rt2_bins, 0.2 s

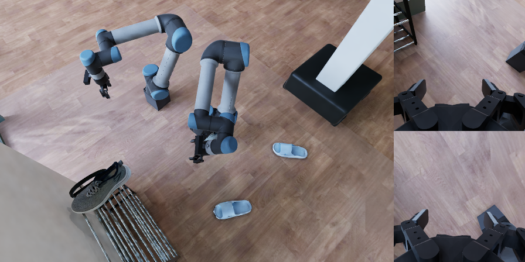R 329 -245 457, -3 2 -100, -67 -75 0, 85. L 259 389 437, 26 -61 -74, -76 -60 23, 85. Camera 586 734 1582, -34 -31 -89, -68 73 0

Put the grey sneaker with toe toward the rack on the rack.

0 128 128 128 128 128 128 0 93 138 103 124 122 126 0
